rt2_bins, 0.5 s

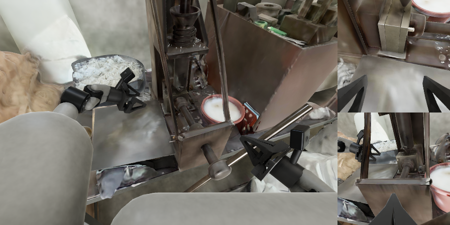R 320 -140 268, 81 59 -6, 56 -79 -25, 0. L 566 177 195, 37 -76 -54, -90 -44 1, 72. Base. Camera 63 60 640, 70 0 -72, 0 -100 -1

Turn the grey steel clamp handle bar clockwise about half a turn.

0 128 128 128 128 128 128 255 110 153 148 133 131 144 50 128 128 128
